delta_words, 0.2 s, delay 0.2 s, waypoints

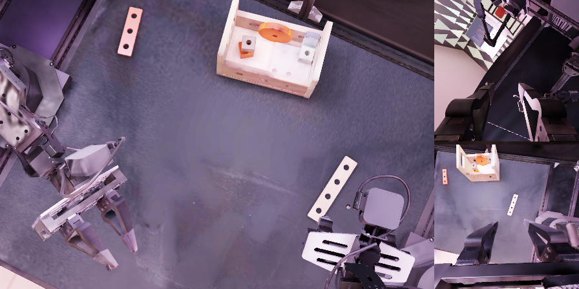R 200 913 43, 6 85 52, 97 7 -22, 57. L -137 854 0, 66 3 -75, 59 60 54, 35. Camera 1212, 0 98 18, 100 0 0

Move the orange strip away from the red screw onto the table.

R left 1 L right 100 down 110 away 140 tipaway 12 ccw 25 tipleft 19 close 1
